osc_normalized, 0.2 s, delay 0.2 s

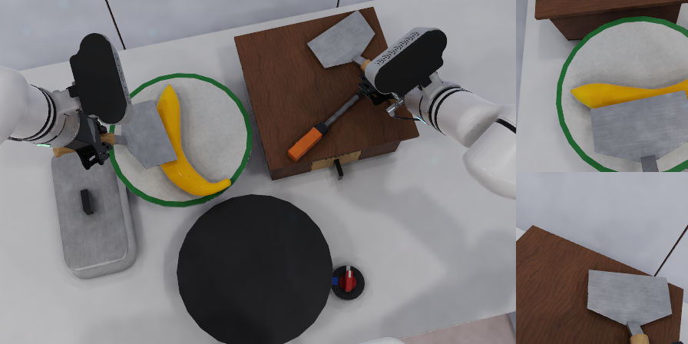R 508 -264 166, 69 8 -72, 37 -90 26, 41. L 484 152 205, 21 -18 -96, -98 -5 -21, 18. Camera 109 27 1024, 32 -8 -94, -25 -97 0

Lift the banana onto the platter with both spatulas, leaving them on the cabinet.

[-0.081, -0.033, 0.073, 0.000, 0.000, 0.000, -0.34, 0.007, -0.172, -0.031, -0.075, -0.039, 0.107, 1.00]
